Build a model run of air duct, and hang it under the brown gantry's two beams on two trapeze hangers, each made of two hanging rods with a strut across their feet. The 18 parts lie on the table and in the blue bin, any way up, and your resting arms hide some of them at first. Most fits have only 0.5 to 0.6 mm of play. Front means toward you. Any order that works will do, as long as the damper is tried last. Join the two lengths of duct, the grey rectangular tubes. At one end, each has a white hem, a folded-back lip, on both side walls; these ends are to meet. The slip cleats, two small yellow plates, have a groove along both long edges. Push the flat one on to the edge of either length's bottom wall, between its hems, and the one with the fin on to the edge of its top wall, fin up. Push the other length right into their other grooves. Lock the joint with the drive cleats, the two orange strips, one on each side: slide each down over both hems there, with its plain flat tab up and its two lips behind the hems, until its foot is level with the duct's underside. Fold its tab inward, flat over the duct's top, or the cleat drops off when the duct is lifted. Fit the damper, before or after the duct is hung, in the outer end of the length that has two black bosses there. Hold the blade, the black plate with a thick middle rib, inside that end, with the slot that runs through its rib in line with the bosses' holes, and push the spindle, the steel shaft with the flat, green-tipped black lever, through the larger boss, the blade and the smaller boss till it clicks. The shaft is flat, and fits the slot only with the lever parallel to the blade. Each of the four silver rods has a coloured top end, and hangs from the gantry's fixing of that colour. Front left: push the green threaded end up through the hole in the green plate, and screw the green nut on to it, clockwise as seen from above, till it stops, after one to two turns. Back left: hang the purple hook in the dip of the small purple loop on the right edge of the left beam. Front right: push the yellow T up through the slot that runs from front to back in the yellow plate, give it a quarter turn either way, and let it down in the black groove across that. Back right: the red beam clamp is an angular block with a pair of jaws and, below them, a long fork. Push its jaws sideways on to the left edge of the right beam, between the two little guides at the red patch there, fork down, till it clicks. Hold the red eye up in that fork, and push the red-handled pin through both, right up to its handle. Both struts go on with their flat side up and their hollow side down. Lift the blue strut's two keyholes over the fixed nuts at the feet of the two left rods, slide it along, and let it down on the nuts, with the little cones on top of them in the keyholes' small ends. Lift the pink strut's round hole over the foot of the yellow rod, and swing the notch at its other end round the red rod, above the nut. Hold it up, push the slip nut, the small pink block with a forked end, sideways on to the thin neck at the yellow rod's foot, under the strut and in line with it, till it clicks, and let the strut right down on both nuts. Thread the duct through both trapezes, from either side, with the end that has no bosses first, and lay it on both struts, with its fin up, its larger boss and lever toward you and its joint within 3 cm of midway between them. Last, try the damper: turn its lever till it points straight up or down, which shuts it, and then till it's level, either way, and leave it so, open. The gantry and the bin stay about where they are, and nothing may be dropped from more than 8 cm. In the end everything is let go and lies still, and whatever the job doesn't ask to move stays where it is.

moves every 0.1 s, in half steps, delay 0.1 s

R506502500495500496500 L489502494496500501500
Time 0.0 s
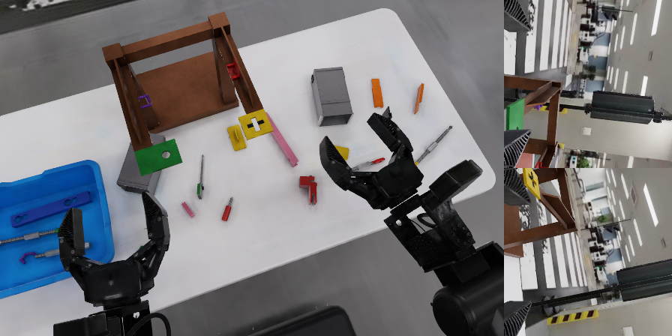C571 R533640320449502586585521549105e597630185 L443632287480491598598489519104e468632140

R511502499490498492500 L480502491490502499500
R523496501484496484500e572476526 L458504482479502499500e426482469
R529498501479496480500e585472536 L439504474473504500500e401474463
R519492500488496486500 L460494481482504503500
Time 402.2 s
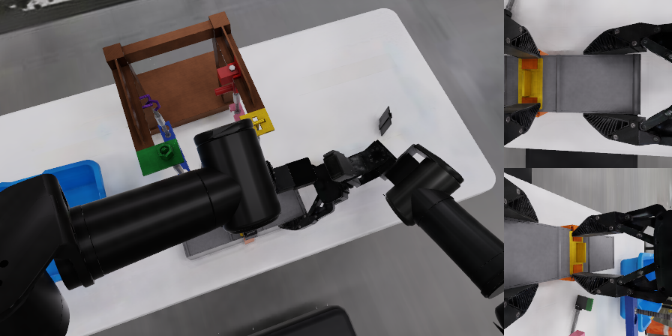C571 R507698292418550472468500595072e593630241 L492692287500600502533502405053e443587243

L499504497
hold
L499494497
L499484497
L499460497
L499440504501498498500
R510486489 L495450509506492494475
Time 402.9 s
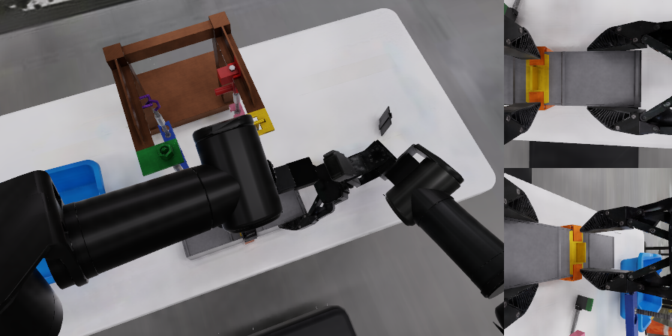C571 R507698292418550472468500595072e594630240 L492688285500600500533500406052e442586243

R518470477499504502490 L489466507511484491475
R531472462501508503490 L489486501512482489482
R538480449502510501490 L496498501513482487494e460520474
R544488443500512500490 L494502500512482489500e460516474
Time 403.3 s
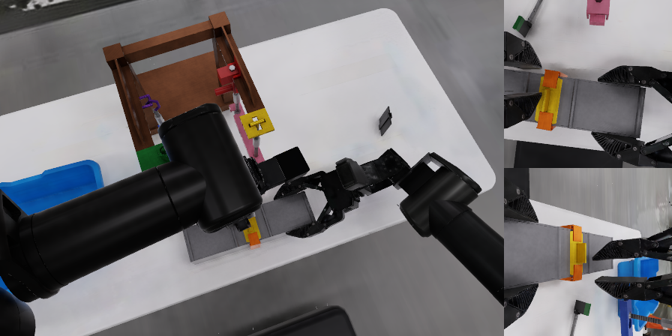C571 R512694286417550476472500596072e602629233 L490682286505599509543506410028e434587240

R524490464501508503490 L492500504508490494500
R527492463499508502490 L496500501509490492500
R536486455501510503490 L492500504512484489500
R546488443500512500490 L489504501513482487500e462514469
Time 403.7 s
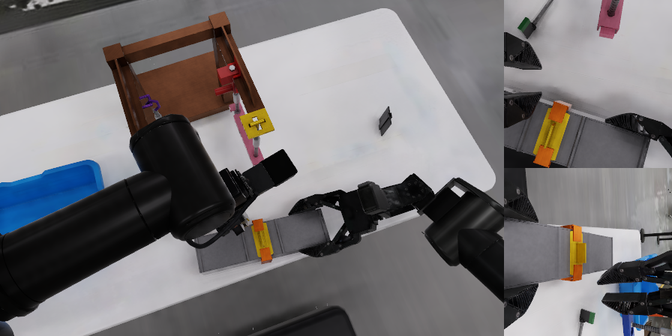C571 R519693277415550482479500598072e612627221 L488682287509598518552510415027e428591235

R526492464500506500490 L498502499507490492500e477496486
R526490464500510500490 L489502501510486495500
R536486459501518503490 L486498510518478489500
R532492460499512502490 L490504499510484489500
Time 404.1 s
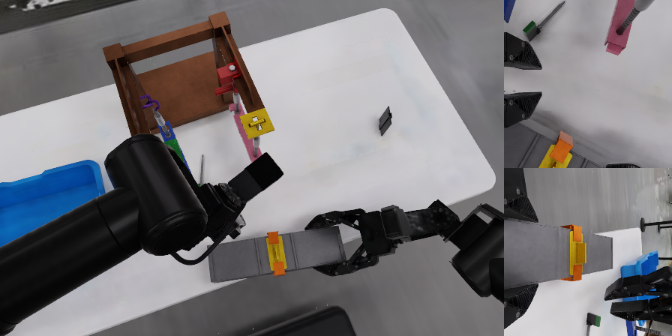C571 R526691269414550490488500599072e620622210 L486682288513595528562514423027e421594229

R523492470500516500490 L490502497512484489500
R520486479502526501490 L487500506520476485500
R514492483499532502490 L482506498518472483500
R503494497499534502490 L484504499518472483500
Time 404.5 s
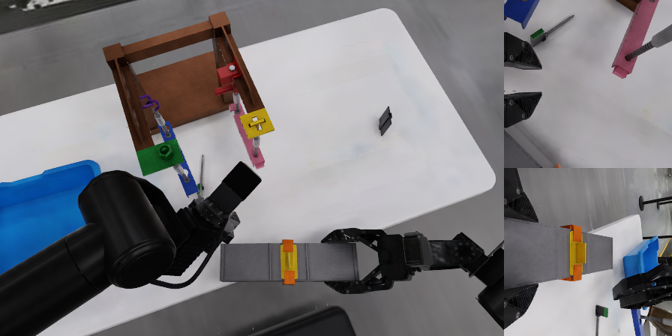C571 R531690263414550504504500600072e624616198 L483683289516590541575516436027e414599218

R495492509500536500490 L483504501520474483500
R491492516500536500490 L484504499520474483500
R488490517501536503490 L482506496520474485500
R488492517501538503490 L482506498520472485500
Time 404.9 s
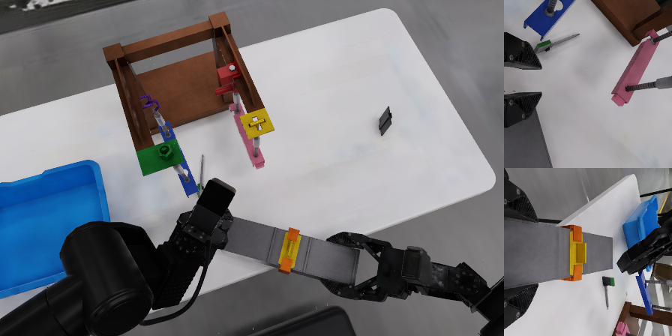C571 R531690266418551526531500595072e621615185 L479683289516580558588515454027e408605204

R486492518499536502490 L482506498518472483500
R482492522499534502490 L482506498518474483500
R472492533501532503490 L479506499520474485500
R464496541501528503490 L482508498520472485500
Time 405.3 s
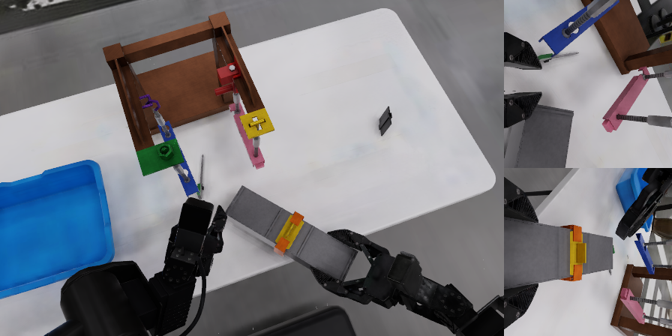C571 R529691271428552547555500584072e613616176 L475683290512568572596510475027e407610193

R455494553501522503490e468534519 L477512499517474487500
R451494560503520503490e476538536 L475516500516478489500
R459492548503512503490 L479514501513484492500
R458498543501508503490 L480522504510490495500
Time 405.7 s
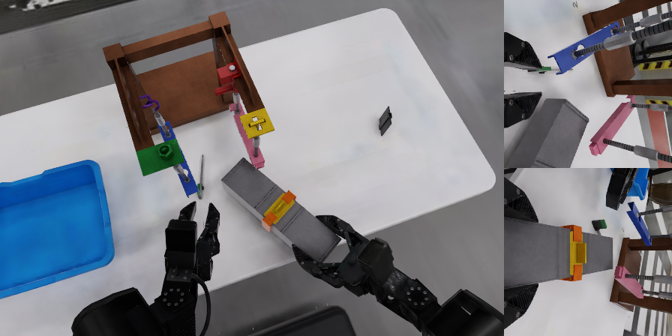C571 R522691281437551559568500573072e606623178 L471685291505557582600503492027e409614186

R457500555502510501490 L475524513511492497500
R450498562501510503490e473536556 L472530514511492497500
R469496538501506503490e501520549 L483518507507496498500
R469496538503504499490 L492508499
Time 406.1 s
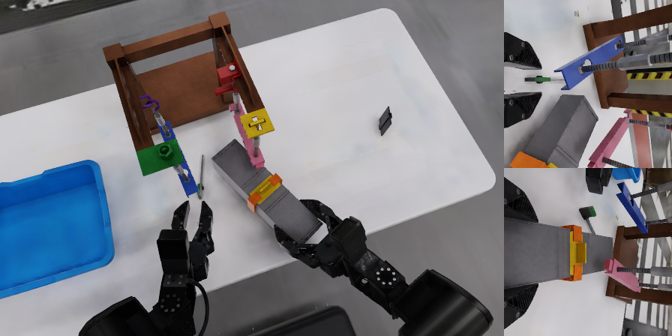C571 R514692290441551563573500568072e599629185 L467689293501551586600501498027e412618183

R459502550502508501490
R450496562503510503490
R470498539502506501490e491516547
R472496533502504501490e502510551
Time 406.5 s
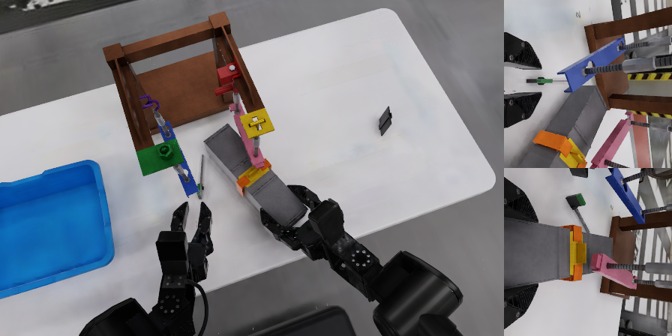C571 R508694299445551566577500564072e593634193 L467690293501550586600500498027e412618183

R472500535503504499490
R467496536501506503490
R475496530
R481496525502504501490e501504540
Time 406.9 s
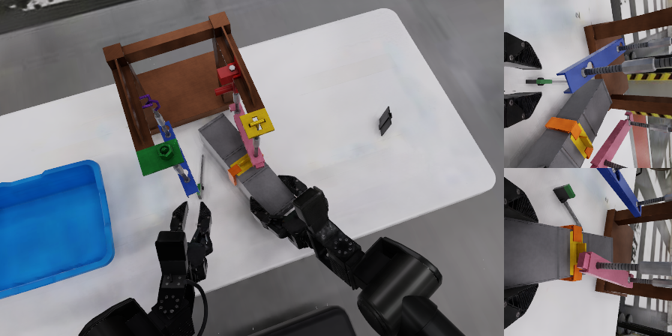C571 R503694305448551568579500561072e591636200 L466690293501550587600500498027e412618183

R485496520e510502541
R484496516
R490494511
R493498508
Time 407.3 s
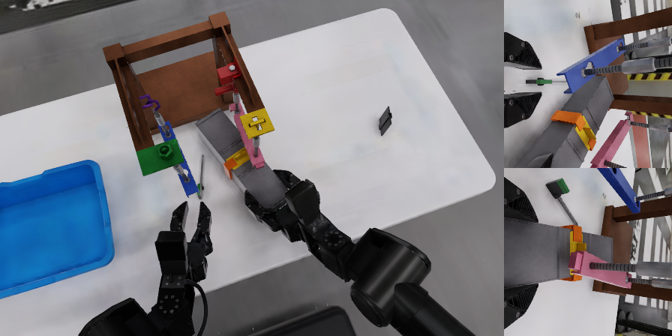C571 R501695309449551569580500560072e591637206 L466690293501550587600500498027e412618183

R493504508501502503490e508498521
R494508506e510498527
R496506507
R494500504
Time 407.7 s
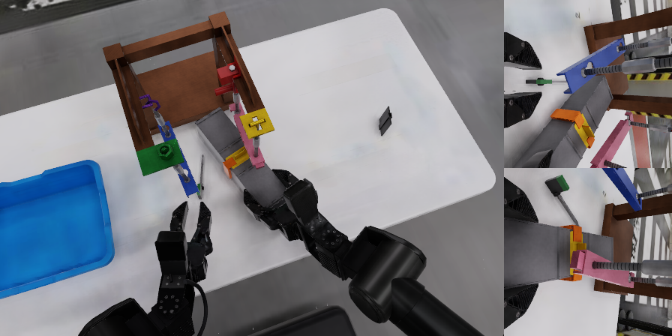C571 R500697309449551569581500559072e592637209 L466690293501550587600500498027e412618183

R497496503
R497494503
R497494503
R497496503
R497494503
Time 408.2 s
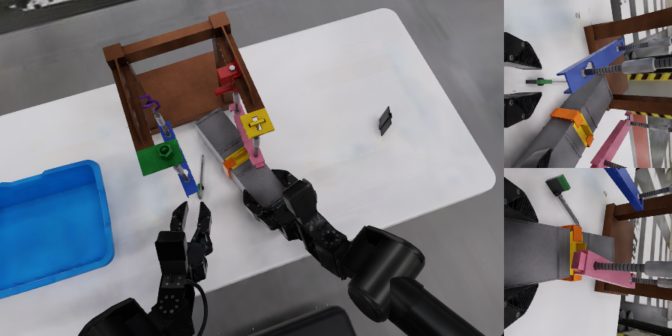C571 R500697310449551569581500559072e592637210 L466690293501550587600500498027e412618183

R499496502
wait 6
R500504500
R499508502
R500512500502500501490
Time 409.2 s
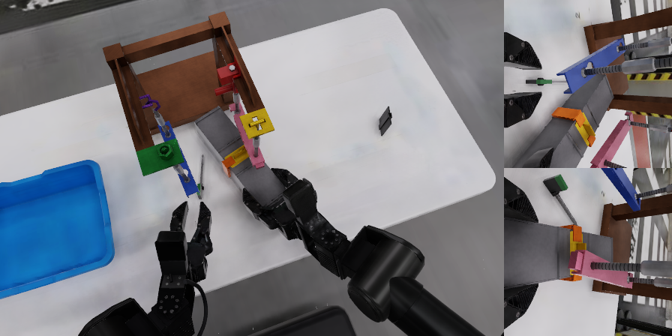C571 R500697310449550570581500559072e592637210 L466690293501550587600500498027e412618183

R498510499
R499510497e510498514
R499508496e510498514
R501508496
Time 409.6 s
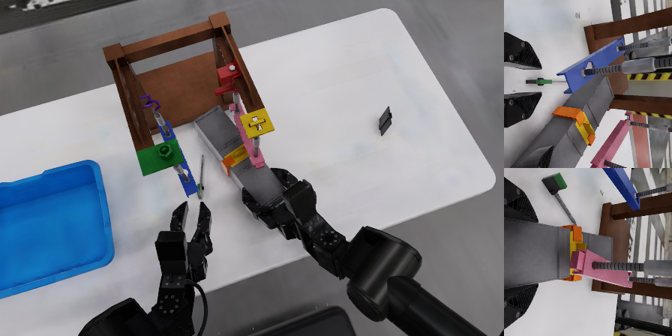C571 R499698311449548571581500559072e592637211 L466690293501550587600500498027e412618183

R501508496
R501508496
R501508496
R501508496
R500500500
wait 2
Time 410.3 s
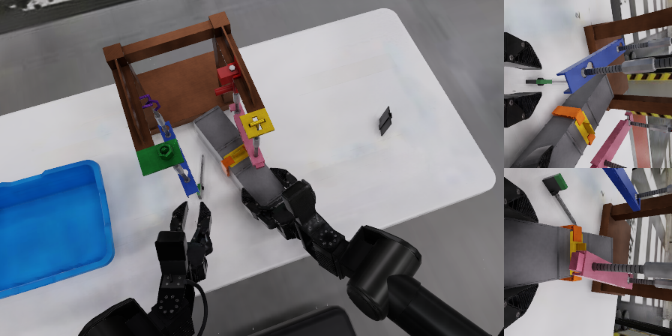C571 R499698311448549570581500559072e592636212 L466690293501550587600500498027e412618183

hold
hold
R500500500502500501524
R500500500502500501524
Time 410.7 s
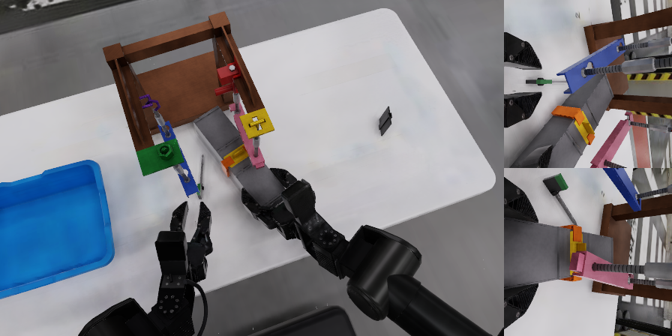C571 R499698311448549570581500559073e592636212 L466690293501550587600500498027e412618183

R500502500500500500521
R501504498500500500509
hold
hold
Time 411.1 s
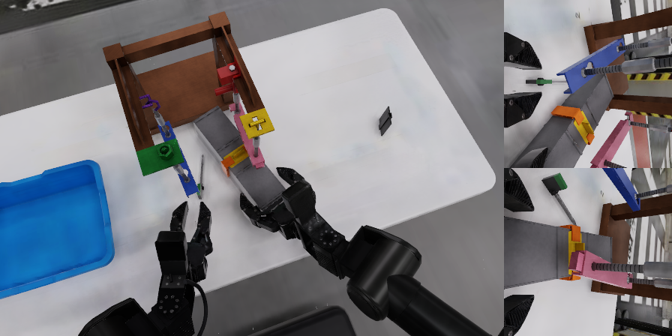C571 R499698311448548571581500559095e592636212 L466690293501550587600500498027e412618183

hold
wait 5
R504494493
R511490487
R523480474
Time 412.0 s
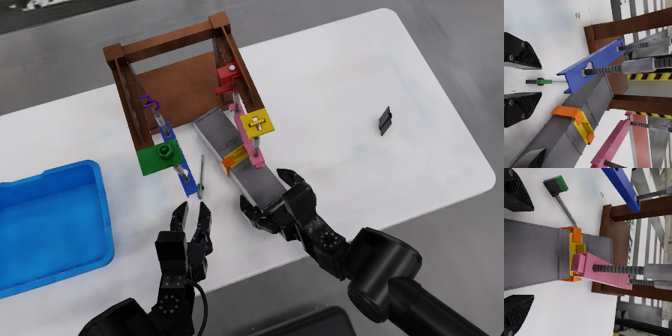C571 R499697309448548571581500559095e594636210 L466690293501550587600500498027e412618183

R533472464
R535468457
R538466454
R554474476498508499460
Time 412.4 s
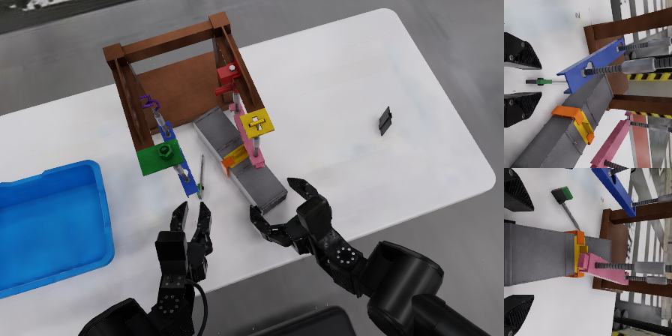C571 R505692302448548571581500559095e601633205 L466690293501550587600500498027e412618183

R570482500498514499460
R547488509500510500460
R546496519503512499460
R558496529502516501467
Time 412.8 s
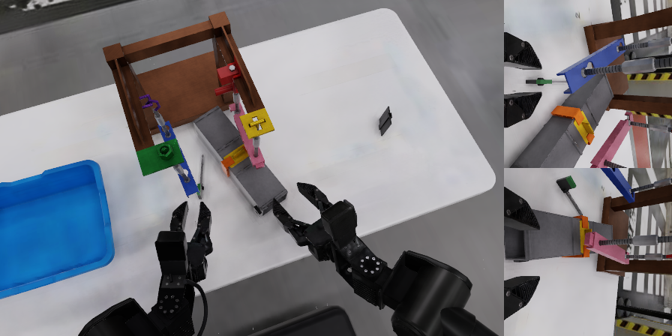C571 R516689301454549574585500553051e607630200 L466690293501550587600500498027e412618183

R569500533500518500478
R571500534501518498490
R571500534501518498500
R569500533500518500500
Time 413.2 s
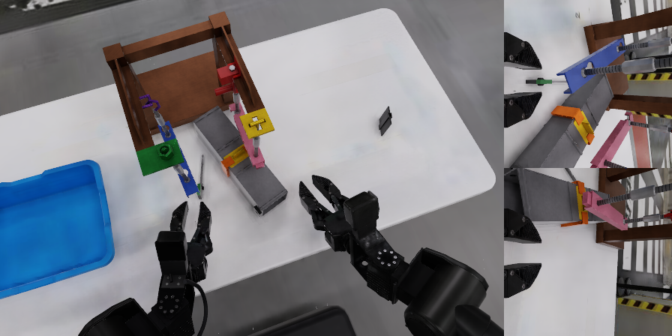C571 R528689307463549579590500543025e608628197 L466690293501550587600500498027e412618183

R569500533500518500500
R571500534500518500500
R569500533500518500500
R569500533501520498500
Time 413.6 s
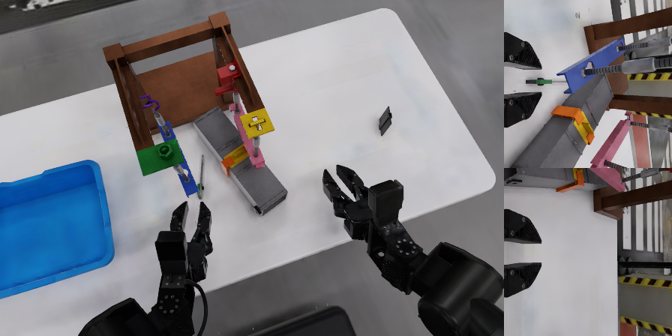C571 R542689313473549583595500531024e609628196 L466690293501550587600500498027e412618183

R569500533501520498500
R569500533500518500500
R571498534500518500500
R571498534500518500500
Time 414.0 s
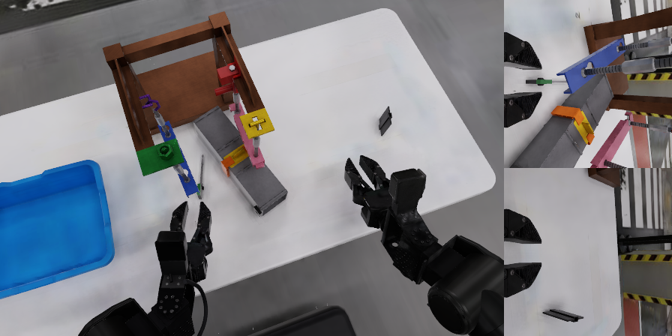C571 R556689319484549586598500518024e609628196 L466690293501550587600500498027e412618183

R567498533500518500500
R542498520501512498500
R534498518501508498500
R538498519500510500500
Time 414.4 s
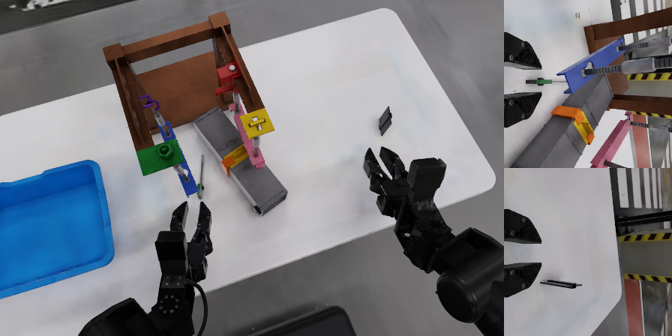C571 R566689324493549587600500509024e608628196 L466690293501550587600500498027e412618183

R542498520500510500500
R530498516500508500500
R525500513500508500500
R522498511500506500500
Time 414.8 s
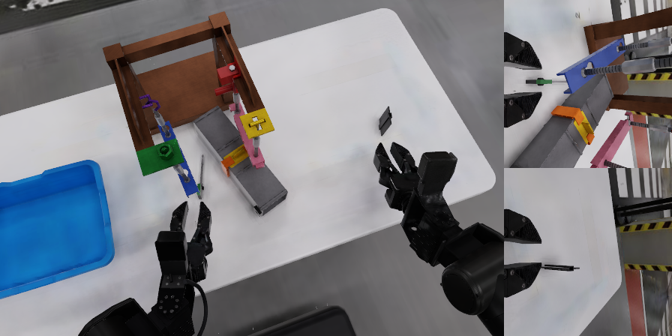C571 R573689327498549587600500503024e608629197 L466690293501550587600500498027e412618183

R515498507
R513498506
R515500507500504500500
R518498510
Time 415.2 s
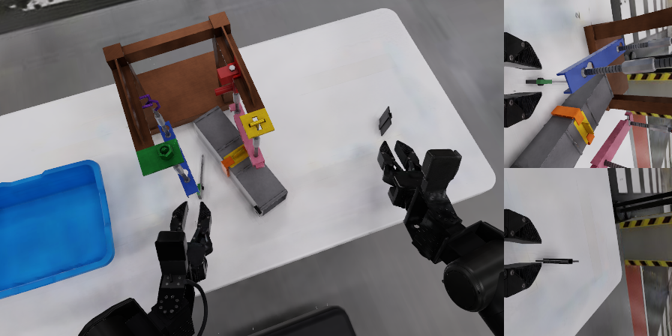C571 R575689328500549587600500500024e608629198 L466690293501550587600500498027e412618183

R516496509500504500500
R514498509
R509498505
R503498503
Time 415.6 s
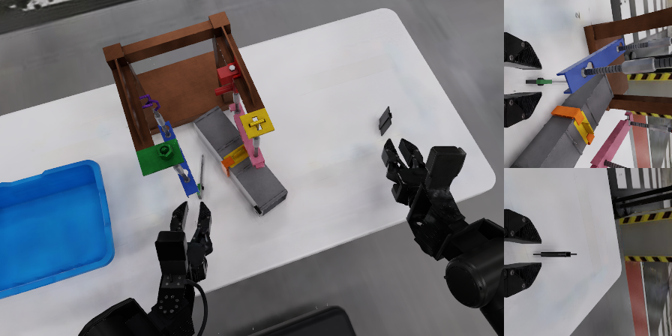C571 R578689330501549587600500498024e607629198 L466690293501550587600500498027e412618183

hold
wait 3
R501504509
R501510515
R501524530
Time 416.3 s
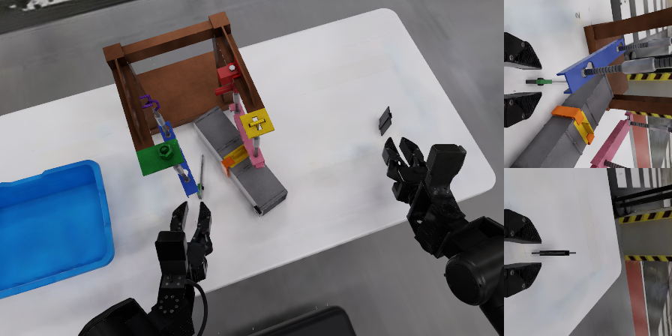C571 R578690331502549587600500498024e607630200 L466690293501550587600500498027e412618183

R500534540501502498500
R500524527
R495520522
R498522525
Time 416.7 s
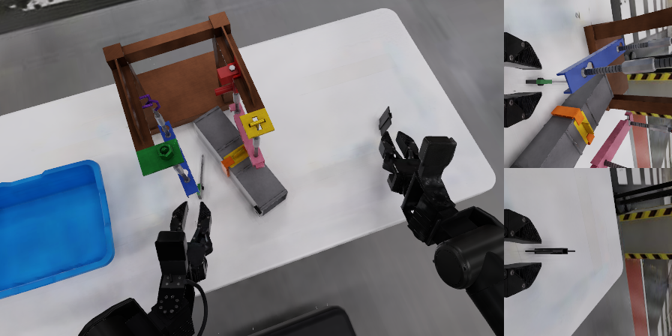C571 R579695337503549587600499497024e604632205 L466690293501550587600500498027e412618183

R498522525
R499514516
R498510514
R496510513
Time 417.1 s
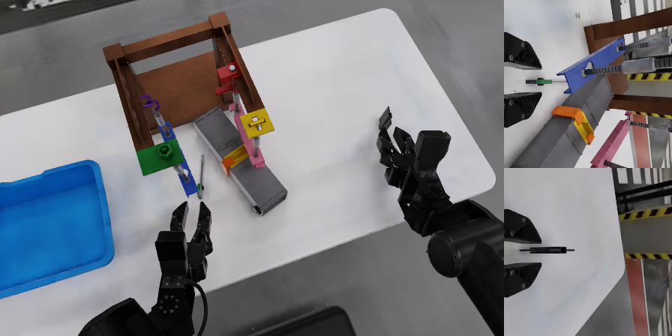C571 R579698341503549587600499497024e602633210 L466690293501550587600500498027e412618183

R496510513
R496508511
R496508511e503498516
R496508511e503498516
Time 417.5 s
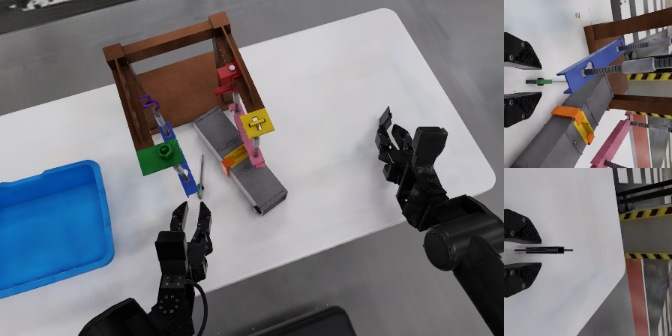C571 R579700344503549587600499497024e601634213 L466690293501550587600500498027e412618183

R499506508
R497504503500500500477
R497502501500500500477
R498502499500498500486
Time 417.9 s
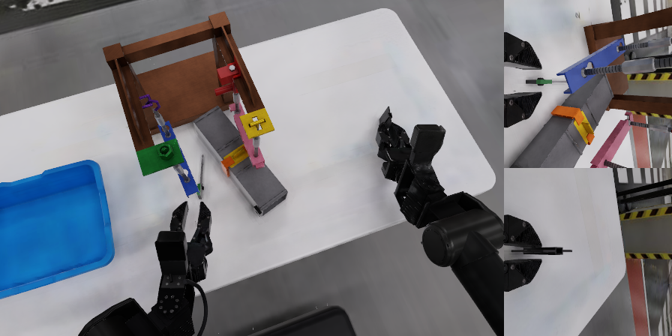C571 R579700346503549587600499497012e601633215 L466690293501550587600500498027e412618183

R498502499500498500493
R498502499500500500493
R498500499498500499493
hold
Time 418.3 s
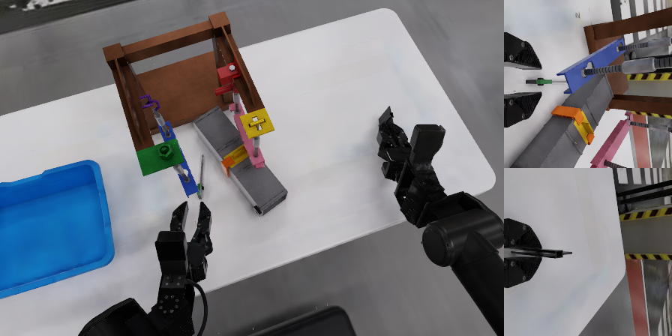C571 R579700346503549587600499497009e601633215 L466690293501550587600500498027e412618183

hold
hold
hold
R500500500500500500515
R500500500500500500515
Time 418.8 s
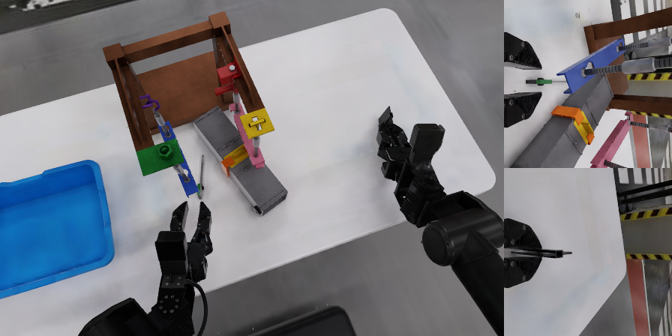C571 R579700346503550587600499497010e601633215 L466690293501550587600500498027e412618183

R500500500500500500512
R500500500500500500505
hold
hold
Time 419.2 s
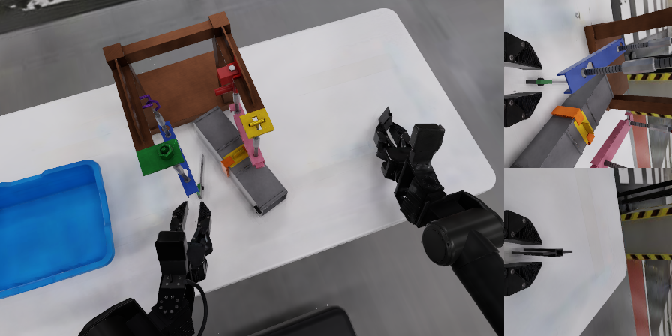C571 R579700346503550587600499497022e601633215 L466690293501550587600500498027e412618183

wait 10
R499496491
R499492483
R500480466
R504470457497500501500
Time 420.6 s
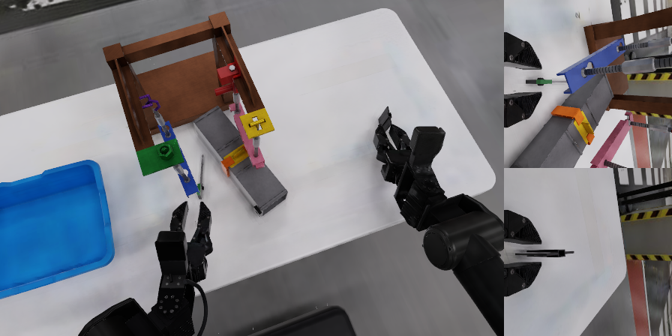C571 R578699343503550587600499497023e602633213 L466690293501550587600500498027e412618183

R502464461487500500500
R503458472479500499500
R500446487477500501500
R502448494473500500500
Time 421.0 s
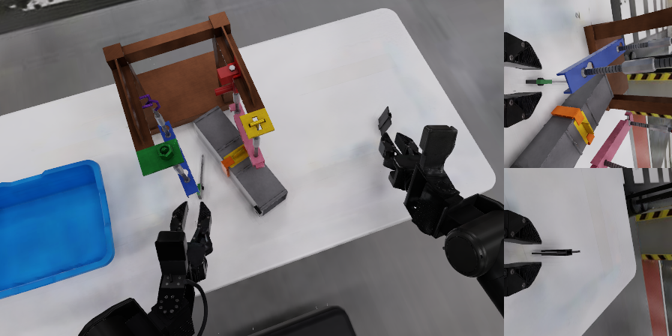C571 R578693335502561580600499497023e608630209 L466690293501550587600500498027e412618183

R501456503481500500500
R504464508492500499500
R504486501
R503492505
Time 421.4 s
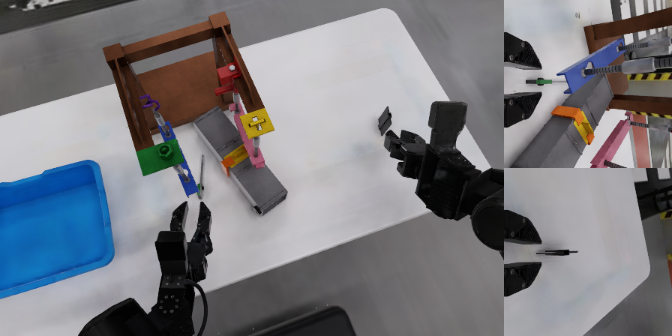C571 R578687334502570571600499498023e610629214 L466690293501550587600500498027e412618183

hold
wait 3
R501508504
R502514507500498500500
R499534515499494502500
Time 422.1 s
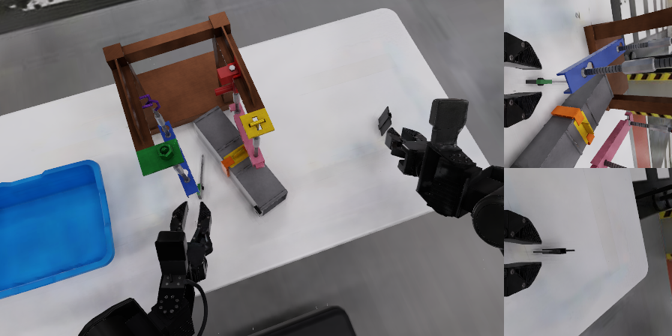C571 R579687335502570571600499498023e610629215 L466690293501550587600500498027e412618183

R502546520498492499500
R503536511
R500526513
R499524515499498502500
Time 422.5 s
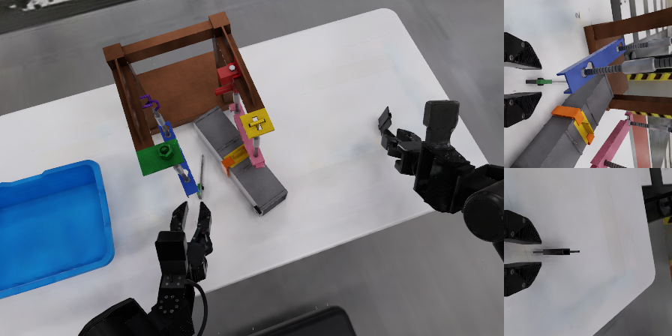C571 R579694338500571571600499502023e610629218 L466690293501550587600500498027e412618183

R498526512499496502500
R501516509
R499512508
R499510510
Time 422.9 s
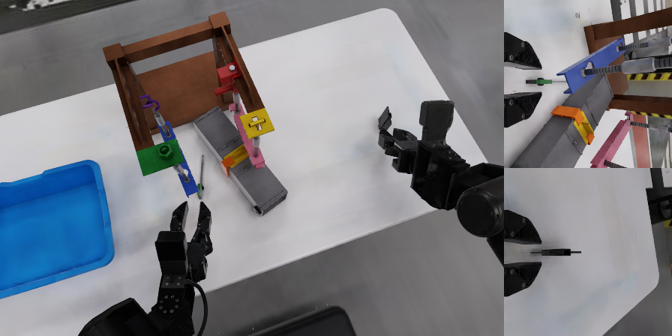C571 R579698340498571571600500503023e609629220 L466690293501550587600500498027e412618183

R499512510
R499510510
R497510510
R497510510
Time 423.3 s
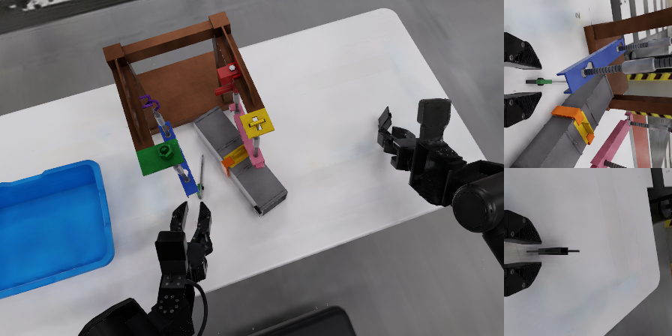C571 R579700342498571571600499503023e608629222 L466690293501550587600500498027e412618183

R498510506
R497504501500500500478
R497502501500500500478
R497502501500500500487
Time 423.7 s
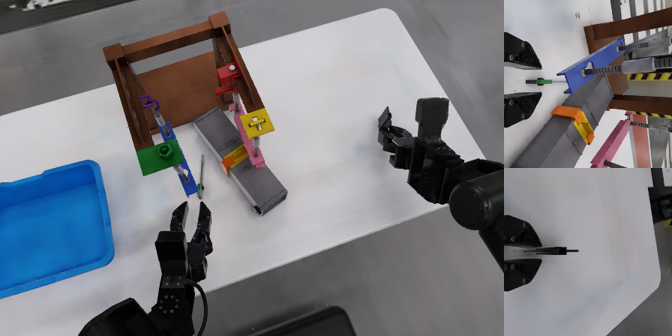C571 R579701343498571571600499503009e607629223 L466690293501550587600500498027e412618183

hold
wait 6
R501488498 L502506507
R501476496 L502512513
R499456489501500503499 L503524528
